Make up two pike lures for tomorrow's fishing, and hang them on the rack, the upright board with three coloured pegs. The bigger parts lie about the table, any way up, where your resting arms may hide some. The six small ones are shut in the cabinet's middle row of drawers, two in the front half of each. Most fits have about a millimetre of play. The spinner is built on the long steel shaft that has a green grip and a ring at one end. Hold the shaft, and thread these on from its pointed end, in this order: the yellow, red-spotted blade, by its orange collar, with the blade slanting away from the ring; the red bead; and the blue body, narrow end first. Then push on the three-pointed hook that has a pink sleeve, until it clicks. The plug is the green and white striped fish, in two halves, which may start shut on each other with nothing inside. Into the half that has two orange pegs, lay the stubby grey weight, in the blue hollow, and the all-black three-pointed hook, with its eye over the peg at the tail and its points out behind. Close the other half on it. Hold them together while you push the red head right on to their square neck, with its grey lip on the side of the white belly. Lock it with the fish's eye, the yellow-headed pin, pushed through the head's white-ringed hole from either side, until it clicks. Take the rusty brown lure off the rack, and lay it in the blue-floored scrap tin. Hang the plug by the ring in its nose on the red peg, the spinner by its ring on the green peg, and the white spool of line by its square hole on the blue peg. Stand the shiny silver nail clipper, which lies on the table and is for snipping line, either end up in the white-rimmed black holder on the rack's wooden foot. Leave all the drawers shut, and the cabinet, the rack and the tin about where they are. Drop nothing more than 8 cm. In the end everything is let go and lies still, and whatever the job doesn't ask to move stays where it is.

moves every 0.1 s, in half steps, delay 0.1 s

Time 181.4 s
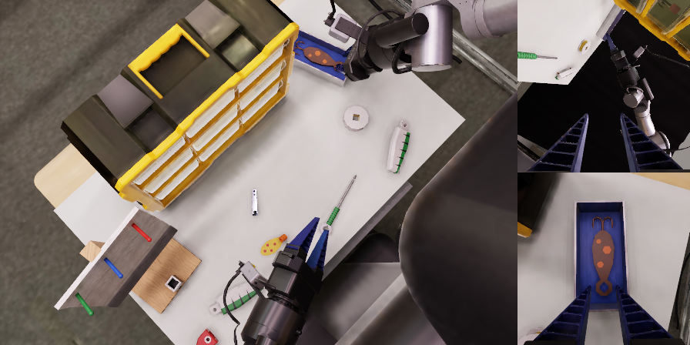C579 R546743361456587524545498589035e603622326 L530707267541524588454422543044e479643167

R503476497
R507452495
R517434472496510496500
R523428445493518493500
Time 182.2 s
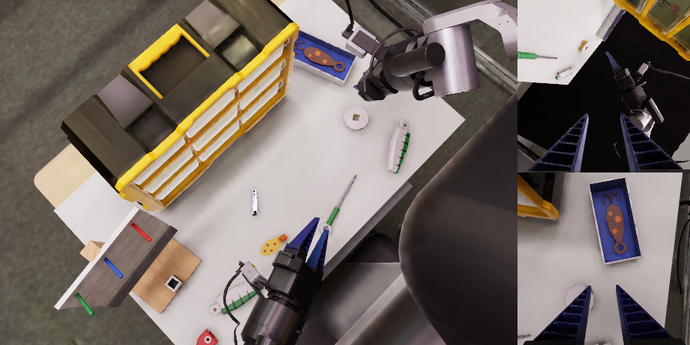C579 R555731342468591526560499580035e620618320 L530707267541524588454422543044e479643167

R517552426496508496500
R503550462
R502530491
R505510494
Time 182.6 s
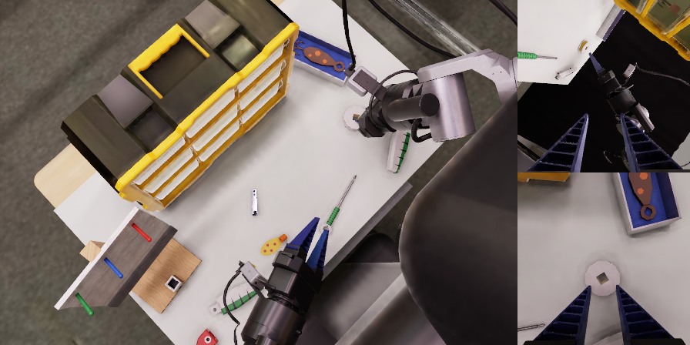C579 R557741328470592525564500577035e622627311 L530707267541524588454422543044e479643167

hold
hold
hold
hold
R499500501501500501537
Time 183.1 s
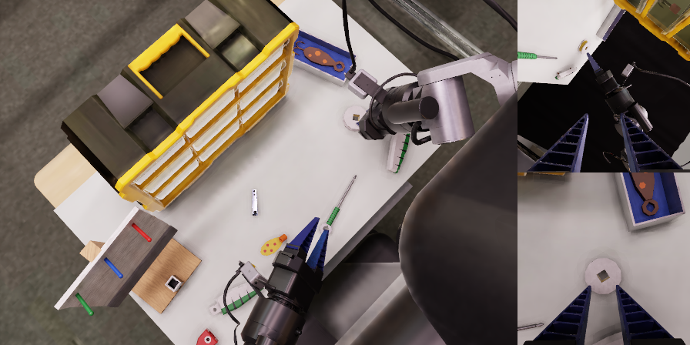C579 R557742328471592525564500577035e622628310 L530707267541524588454422543044e479643167

R499500501500500500537
R500500497500500500524
R500500500500500500506
hold
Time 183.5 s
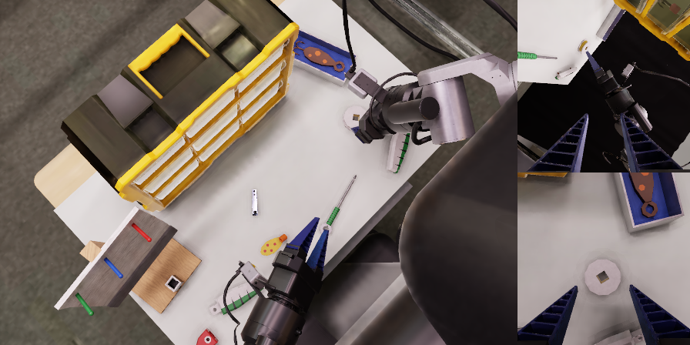C579 R557742328470592525564499577071e622628310 L530707267541524588454422543044e479643167

hold
hold
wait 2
R497512503
R495522506500498500500
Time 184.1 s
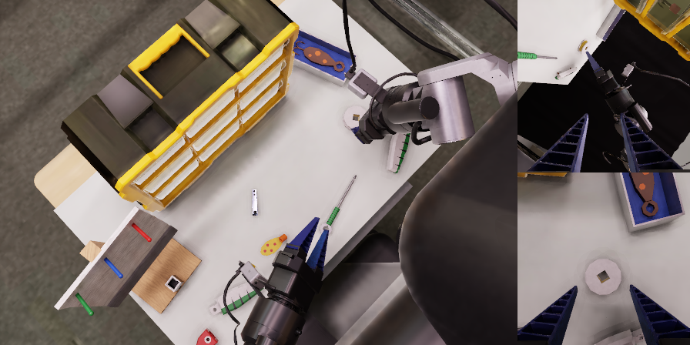C579 R557742328470592525564500577071e622628310 L530707267541524588454422543044e479643167

R493522505
R496514504
R496512502
R496512502
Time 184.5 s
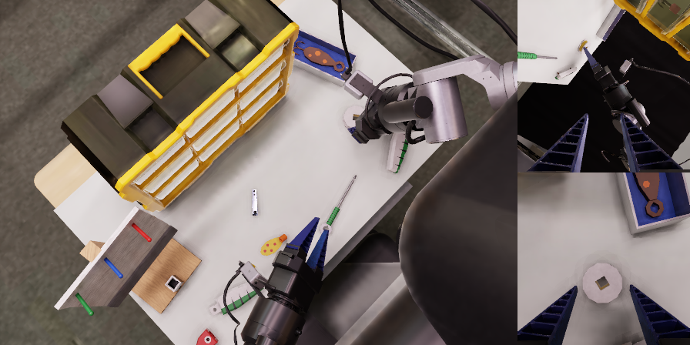C579 R556746329470592525563500578071e619630310 L530707267541524588454422543044e479643167

R496512502
R496510502
R496510502
R496512502
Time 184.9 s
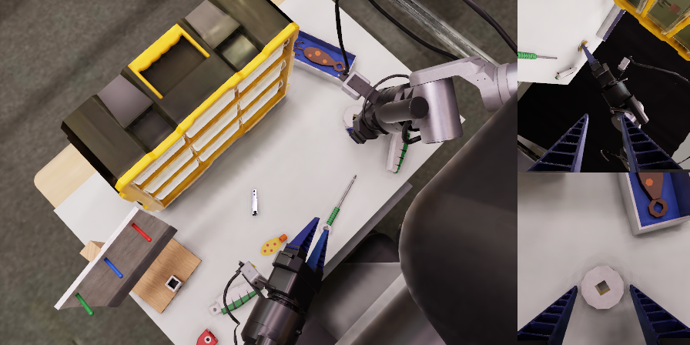C579 R555748330470592525563500578071e618632309 L530707267541524588454422543044e479643167

R499508501
hold
hold
hold
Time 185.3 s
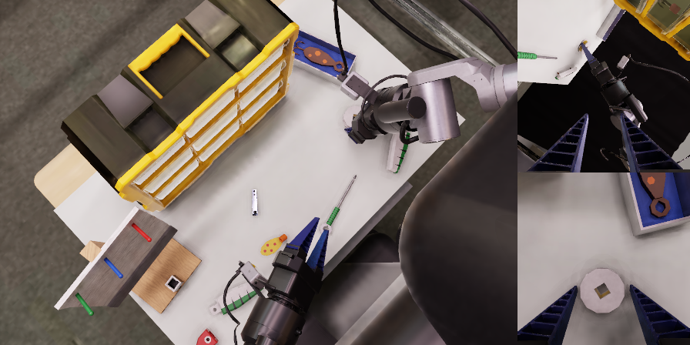C579 R555749330470592525563500578071e617632309 L530707267541524588454422543044e479643167

hold
R499500499500498500460
R499500499500498500460
R500500500500500500460
R500500500500500500460
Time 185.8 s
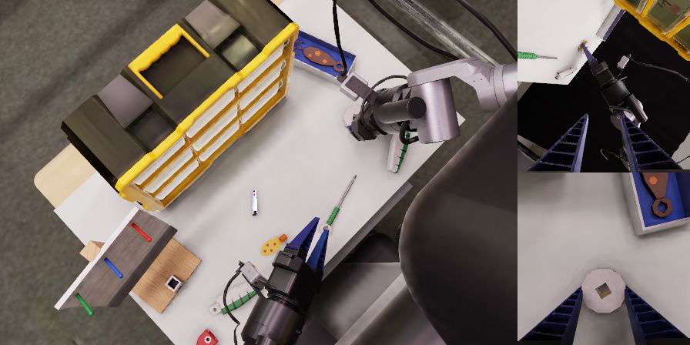C579 R555749330470592524563500578054e617632309 L530707267541524588454422543044e479643167

R500500500500500500460
R501500501500500500460
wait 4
R500476500 L484494485496502510500
R500452497 L468488470492504520500
